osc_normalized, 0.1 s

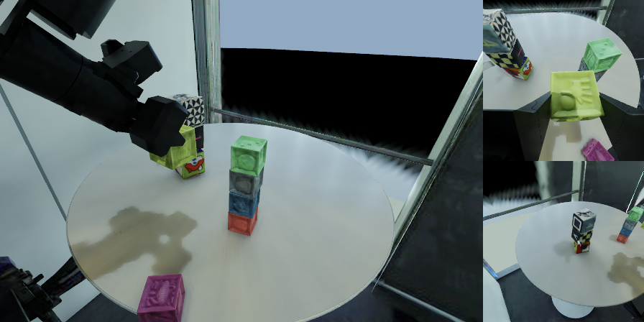R 434 -78 249, 74 -7 -67, -9 -100 0, 45. Camera 229 -350 388, 73 47 -49, 55 -83 3

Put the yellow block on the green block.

[0.020, -0.016, 0.025, 0.003, 0.004, -0.021, 0.19]
